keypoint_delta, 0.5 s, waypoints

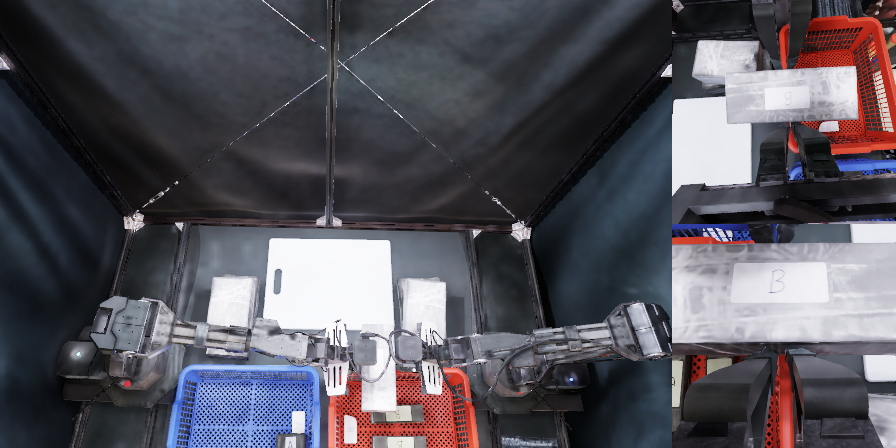R 172 1077 197, -57 82 0, 2 2 100, 0. L 76 1082 193, 59 81 -1, 1 -2 -100, 0. Camera 1255, 2 89 46, 100 -3 0

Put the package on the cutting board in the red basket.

R530506423501501498500500498 L538505424512492496512491505
